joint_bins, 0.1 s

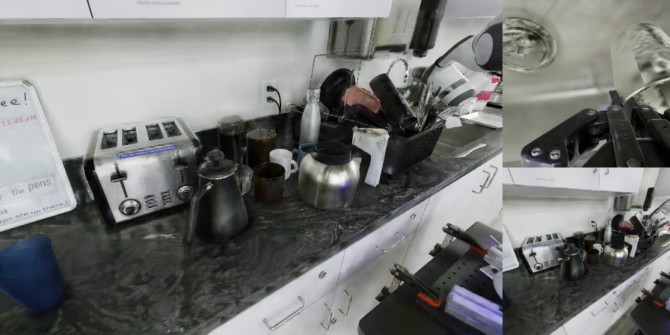R joints -38 54 -14 -76 62 136 -86, 601 -540 138, 56 9 -83, 3 99 13, 9. Camera 54 634 583, 75 -44 -50, -52 -85 -3

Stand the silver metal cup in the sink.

127 130 128 130 128 127 127 1
